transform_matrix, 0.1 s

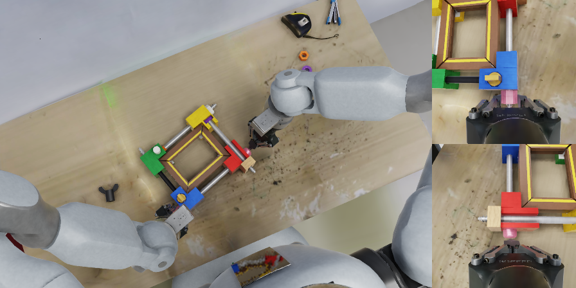R 339 -155 30, -10 33 -94, 96 29 0, 0. L 258 102 26, 23 -21 -95, -94 -30 -16, 30. Camera 145 41 1239, 20 -9 -98, -42 -91 0
right matrix: -0.276 0.956 -0.101 0.339 0.897 0.294 0.330 -0.155 0.345 0.001 -0.939 0.030; gripper: 0.000
left matrix: 0.253 -0.941 0.226 0.258 -0.929 -0.301 -0.215 0.102 0.270 -0.156 -0.950 0.026; gripper: 0.030

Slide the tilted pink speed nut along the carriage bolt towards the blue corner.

right matrix: -0.277 0.955 -0.102 0.339 0.897 0.295 0.330 -0.155 0.346 0.000 -0.938 0.030
left matrix: 0.214 -0.916 0.338 0.252 -0.943 -0.284 -0.173 0.106 0.254 -0.282 -0.925 0.023; gripper: 0.023
